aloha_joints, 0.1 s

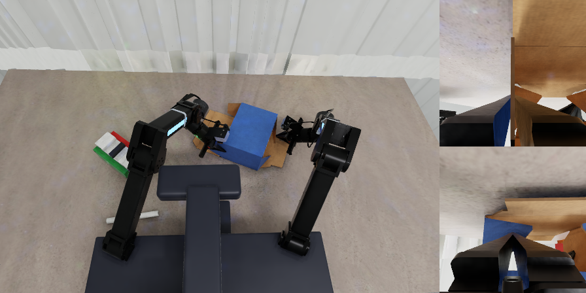R joints -24 138 90 -39 -53 -86, 453 -297 43, 35 71 -61, -90 44 -1, 0. L joints -26 145 113 -58 50 89, 379 -66 69, -31 -69 -65, 92 -40 -1, 2. Camera -97 -32 945, 49 -2 -87, -2 -100 1
[-0.458, 2.532, 1.967, -1.008, 0.865, 1.557, 0.03, -0.422, 2.408, 1.569, -0.681, -0.926, -1.499, 0.00]

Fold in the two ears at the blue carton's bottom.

[-0.463, 2.544, 1.976, -1.015, 0.867, 1.564, 0.01, -0.414, 2.422, 1.579, -0.706, -0.964, -1.525, 0.00]
